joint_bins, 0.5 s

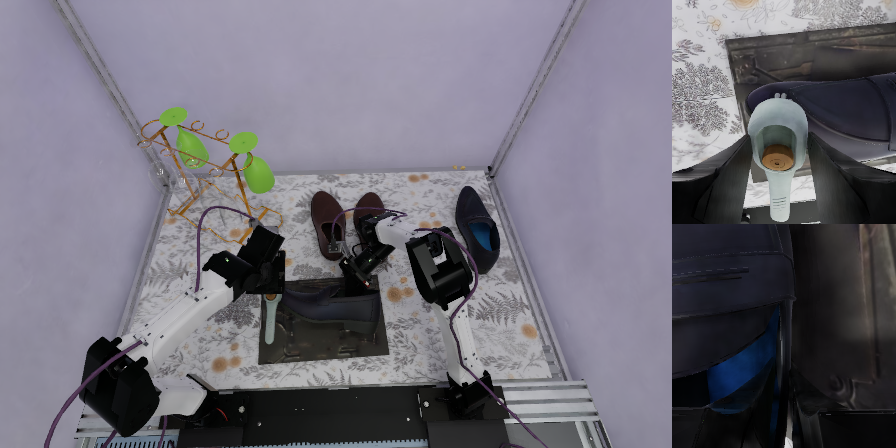R joints 24 133 92 -64 -58 -42, 265 -43 41, -47 71 -52, 60 -17 -78, 9. L joints -33 79 63 -47 -10 -29, 264 148 141, 48 -9 -87, -5 -100 8, 42. Camera -123 -7 973, 56 -1 -83, -2 -100 0

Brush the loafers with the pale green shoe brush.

128 128 128 128 128 128 0 81 120 138 112 102 82 0
